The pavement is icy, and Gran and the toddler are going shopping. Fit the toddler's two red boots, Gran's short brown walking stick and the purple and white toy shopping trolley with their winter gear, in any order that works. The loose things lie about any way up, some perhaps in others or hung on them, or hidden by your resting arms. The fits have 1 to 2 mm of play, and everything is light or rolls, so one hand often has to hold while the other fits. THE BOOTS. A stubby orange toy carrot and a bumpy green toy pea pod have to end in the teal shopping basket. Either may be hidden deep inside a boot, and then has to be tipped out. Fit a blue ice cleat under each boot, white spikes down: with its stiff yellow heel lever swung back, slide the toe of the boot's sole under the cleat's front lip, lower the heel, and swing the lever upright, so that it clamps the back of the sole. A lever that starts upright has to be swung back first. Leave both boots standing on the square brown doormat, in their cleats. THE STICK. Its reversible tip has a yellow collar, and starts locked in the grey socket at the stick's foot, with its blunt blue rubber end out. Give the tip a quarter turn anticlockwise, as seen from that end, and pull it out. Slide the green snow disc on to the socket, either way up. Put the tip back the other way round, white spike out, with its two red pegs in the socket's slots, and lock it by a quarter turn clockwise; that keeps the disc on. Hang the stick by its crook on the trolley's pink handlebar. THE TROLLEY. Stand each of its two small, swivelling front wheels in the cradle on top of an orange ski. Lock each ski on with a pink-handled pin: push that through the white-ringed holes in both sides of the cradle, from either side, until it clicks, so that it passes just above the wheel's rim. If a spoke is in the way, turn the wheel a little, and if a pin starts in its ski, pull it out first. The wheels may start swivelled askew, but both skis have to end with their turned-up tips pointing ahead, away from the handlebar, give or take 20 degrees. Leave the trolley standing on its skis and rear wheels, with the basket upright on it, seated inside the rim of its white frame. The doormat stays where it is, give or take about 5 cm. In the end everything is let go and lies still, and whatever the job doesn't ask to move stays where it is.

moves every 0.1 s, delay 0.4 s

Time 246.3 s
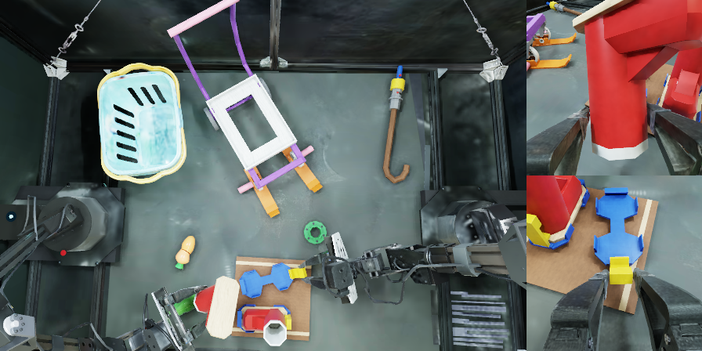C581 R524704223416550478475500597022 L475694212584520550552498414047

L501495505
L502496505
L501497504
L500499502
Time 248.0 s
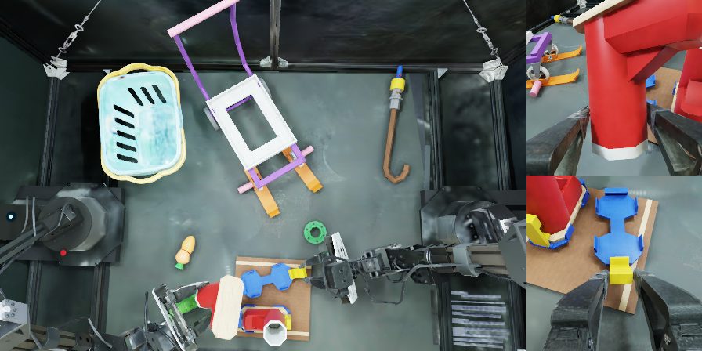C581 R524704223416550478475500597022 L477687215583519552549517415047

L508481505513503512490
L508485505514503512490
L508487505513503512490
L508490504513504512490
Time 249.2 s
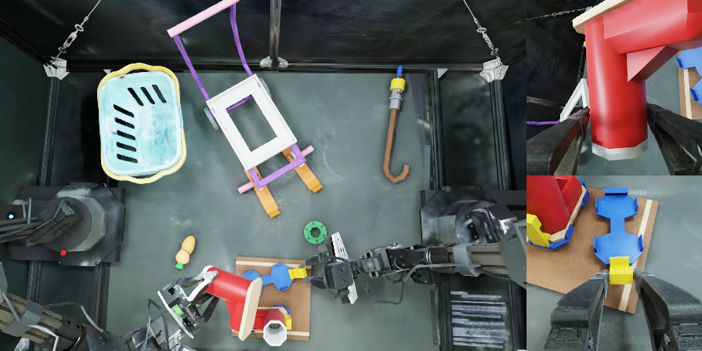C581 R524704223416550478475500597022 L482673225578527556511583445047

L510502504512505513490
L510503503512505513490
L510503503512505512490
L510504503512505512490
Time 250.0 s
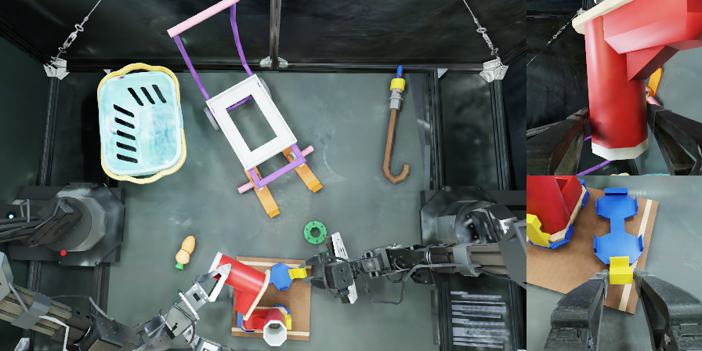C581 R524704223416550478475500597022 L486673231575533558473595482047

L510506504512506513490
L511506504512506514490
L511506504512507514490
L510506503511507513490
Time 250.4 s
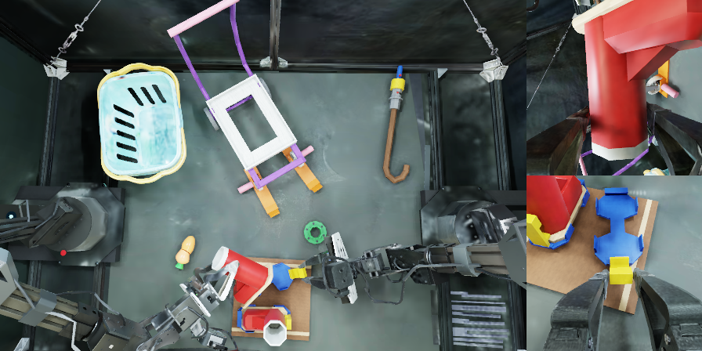C581 R524704223416550478475499597022 L488675234573535559455589502047

L510507503511507513490
L510508504512507514490
L511508505512507514490
L511508505512507514490
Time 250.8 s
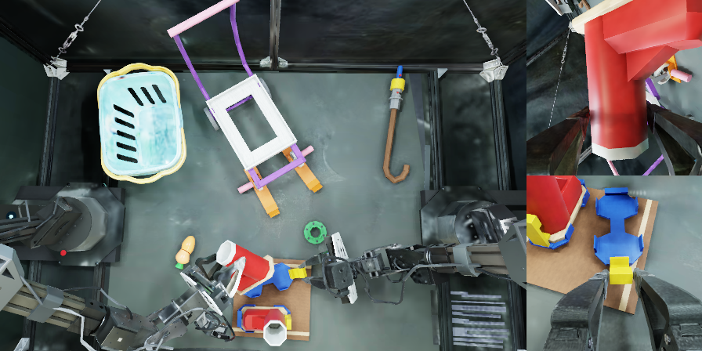C581 R524704223416550478475499597022 L490676237571538559440577522047

L511508504511507514490
L510510503511508514490
L510510504511508514490
L510511505512508514490
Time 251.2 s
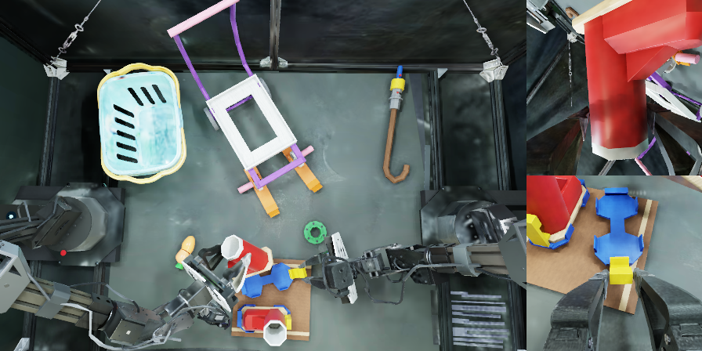C581 R524704223416550478475499597022 L492678240568541560429558541047

L510512505512508514490
L510513505511508514490
L510515505511509514490
L509518504509508512490
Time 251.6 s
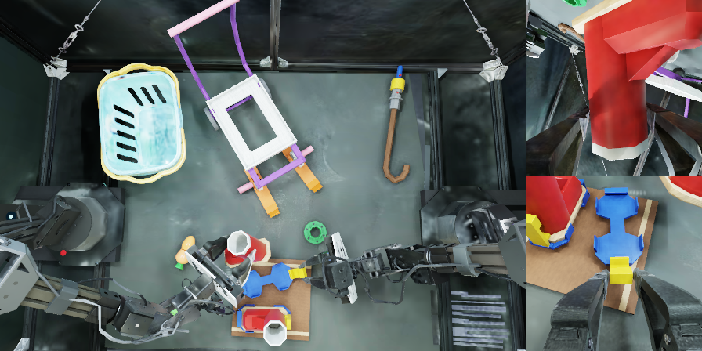C581 R524704223416550478475499597022 L494681243567544561425539554047

L508519503507506510490
L506518501506505508490
L505514500504503505490
L504512498501502502490
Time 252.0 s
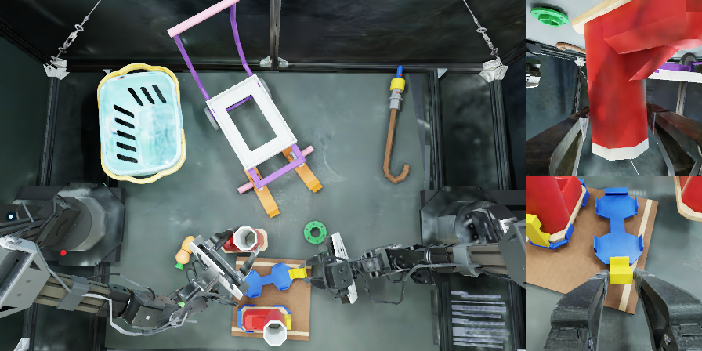C581 R524704223416550478475499597022 L497685246565546561427513567047

L504511498
L503512498
L502513498
L502512498
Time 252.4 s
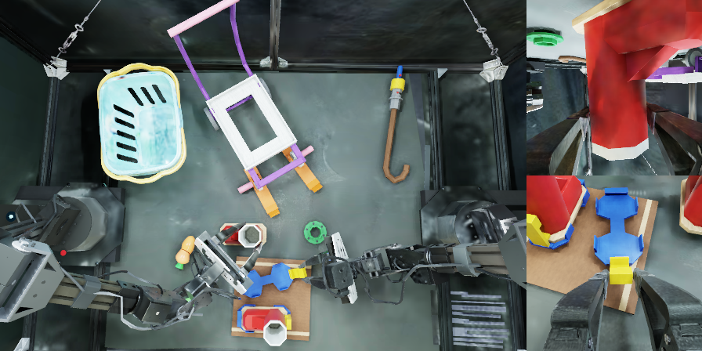C581 R524704223416550478475500597022 L497689247564547561429504571047

L501512498
L501509499
L501507499
L501506498
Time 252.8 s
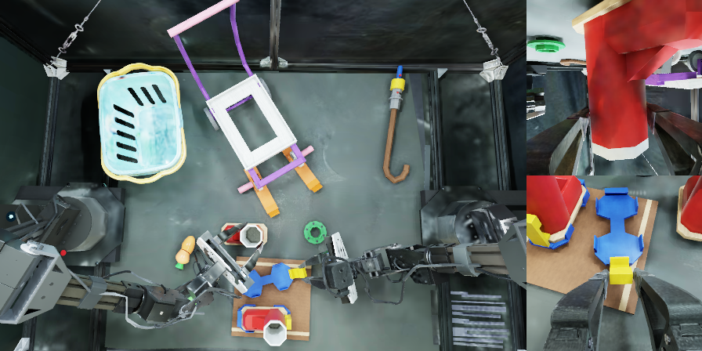C581 R524704223416550478475500597022 L498692247564546561430503571047

L500506499
L500505499
L501504499
L501503499
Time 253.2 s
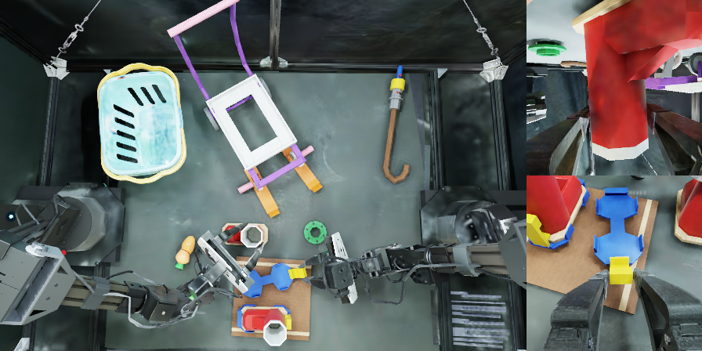C581 R524704223416550478475500597022 L498693247564546561430503571047

L501501500
hold
hold
hold
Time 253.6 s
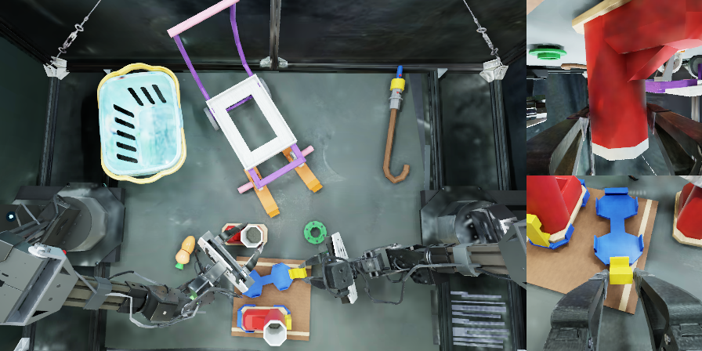C581 R524704223416550478475500597022 L498695247564547561430503571047

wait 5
L500500499500500500514
L500500499500500500513
L500500499500500500510
hold
hold
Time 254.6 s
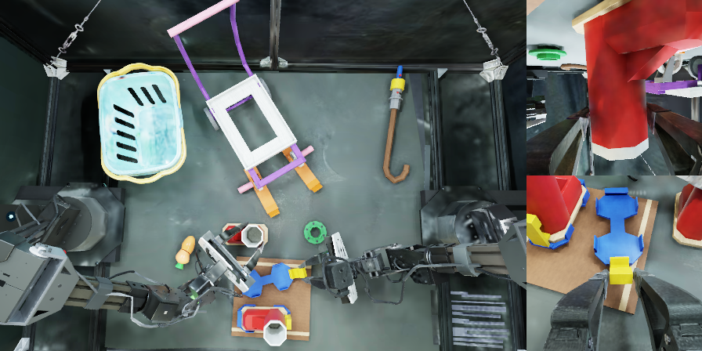C581 R524704223416550478475500597022 L498695247564547561430503571048

hold
hold
L489488488
L479475477
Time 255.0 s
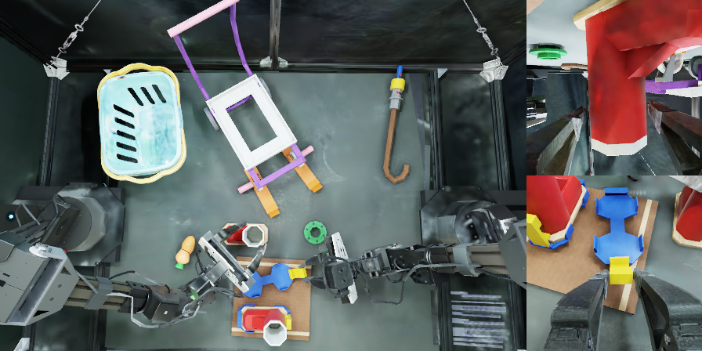C581 R524704223416550478475500597022 L498695247564547561430504571058

L473464465499498502500
L471462461498495505500
L475469468495493510500
L478476474492493514500
L486487489489494516500
L493494499488495516500
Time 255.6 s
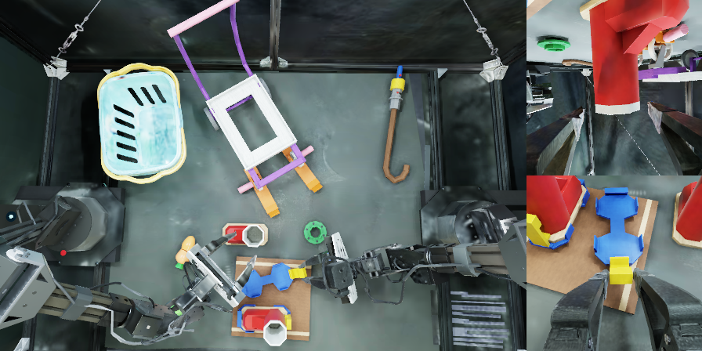C581 R524704223416550478475500597022 L491686237560550563427500569058

L501498509486497515500
L507499516484498514500
L511497518482500511500
L513495517482500508500
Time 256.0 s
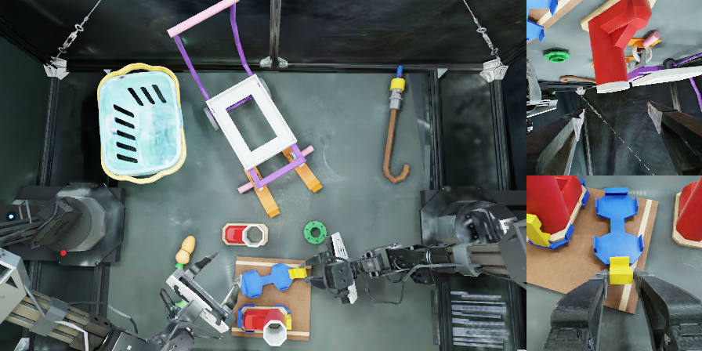C581 R524704223416550478475500597022 L484681230544566560425491565058

L512494512485500504500
L511493508488501501500
L511491506491502499500
L510490505492502499500
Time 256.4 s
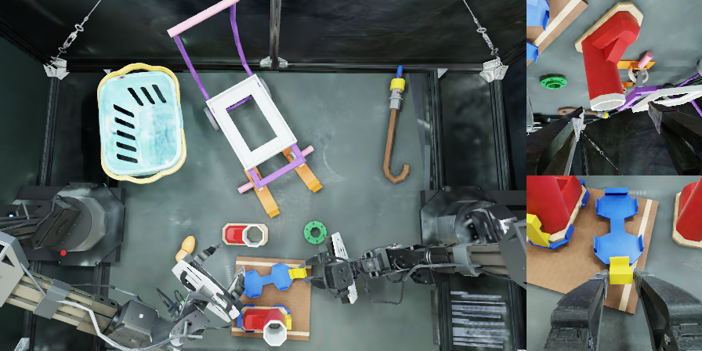C581 R524704223416550478475500597022 L487682236531583547426490566058

L509491506493501499500
L508491506494501498500
L508491506494501498500
L508491505494501498500
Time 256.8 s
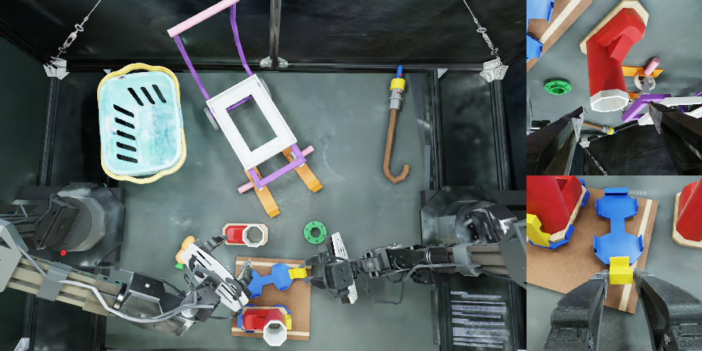C581 R524704223416550478475500597022 L490682239529589537427495569058

L507492504495501498500
L506492503496501498500
L504494501498500498500
L503493500
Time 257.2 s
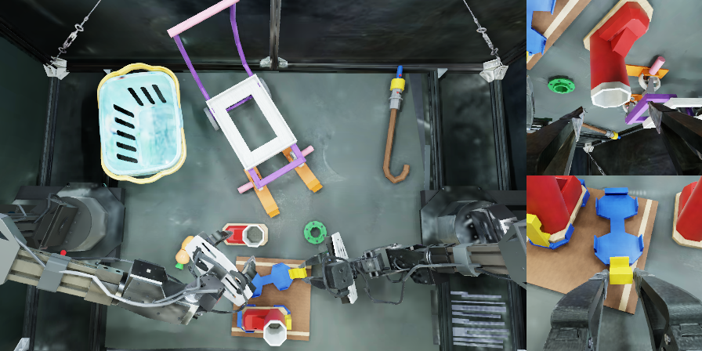C581 R524704223416550478475499597022 L492681241529591531428499570058

L503494500
L503494499
L503494500
L502495500
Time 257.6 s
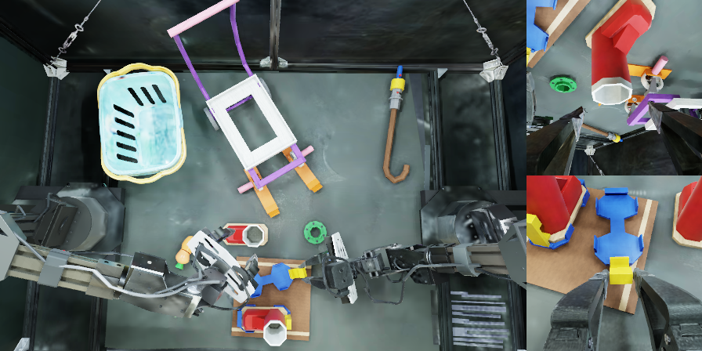C581 R524704223416550478475499597022 L493680242529591529429500570058

L501497500
hold
hold
hold
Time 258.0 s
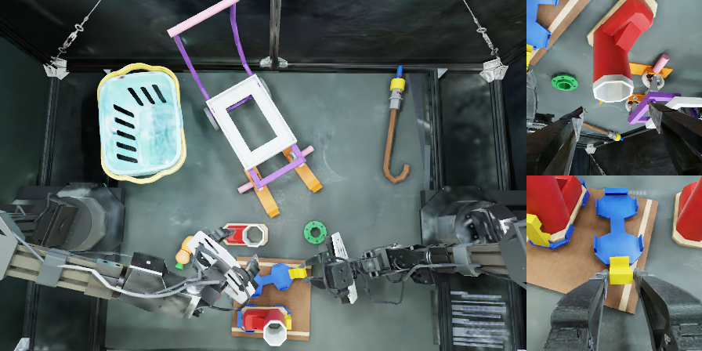C581 R524704223416550478475499597022 L493679241530591528429502570058

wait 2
L503508502
L505516503499500500500
L505522506
L503527507
L501527507
L500527507501500503500
